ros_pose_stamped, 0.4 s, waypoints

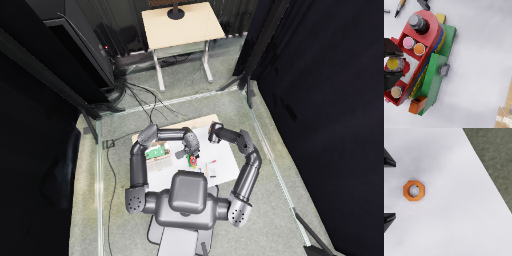R 485 -163 84, -1 1 -100, -99 17 1, 58. L 349 -17 123, 3 -7 -100, 84 54 -1, 19. Camera 66 -6 1294, 38 2 -92, 8 -100 2
right_pose: {position: {x: 0.4849, y: -0.1627, z: 0.0845}, orientation: {x: 0.646, y: -0.763, z: -0.005, w: 0.000}}
right_gripper: {position: 0.0584}
left_pose: {position: {x: 0.3485, y: -0.0168, z: 0.1231}, orientation: {x: 0.479, y: 0.877, z: -0.022, w: 0.029}}
left_gripper: {position: 0.0194}

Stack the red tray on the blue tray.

right_pose: {position: {x: 0.4849, y: -0.1627, z: 0.0845}, orientation: {x: 0.646, y: -0.763, z: -0.004, w: 0.000}}
right_gripper: {position: 0.0577}
left_pose: {position: {x: 0.3501, y: -0.0134, z: 0.1225}, orientation: {x: 0.481, y: 0.876, z: -0.014, w: 0.030}}
left_gripper: {position: 0.0125}
